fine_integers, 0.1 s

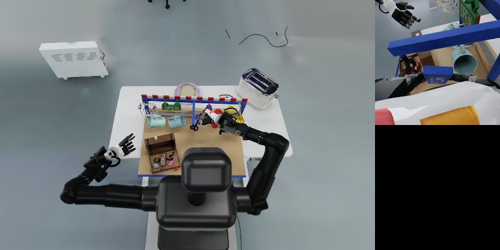R 471 -15 268, -2 88 -48, 98 -8 -18, 37, tips -45 115 189, -51 179 199, -51 123 149, -71 125 142, -93 128 136. L 386 366 207, 86 -48 16, 22 7 -97, 49, tips -1 128 173, 3 199 184, 17 140 131, 32 150 122, 53 158 115. Camera -172 33 1299, 51 1 -86, 3 -100 0
47055,-1505,26823,-16802,-13896,-7985,3707,-4458,11495,18857,-5106,17904,19895,-5114,12314,14864,-7144,12450,14195,-9271,12811,13577,38632,36644,20724,-7013,14499,-15417,4901,-86,12810,17271,298,19928,18359,1656,14015,13124,3193,14953,12164,5256,15841,11515

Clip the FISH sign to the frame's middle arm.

46923,-2007,26058,-17144,-12009,-7985,0,-4463,11437,18868,-5105,17936,19895,-5114,12314,14863,-7143,12450,14194,-9271,12811,13576,38620,36646,20703,-7003,14494,-15417,5347,-87,12874,17257,305,19895,18362,1656,14015,13124,3193,14953,12164,5252,15838,11506
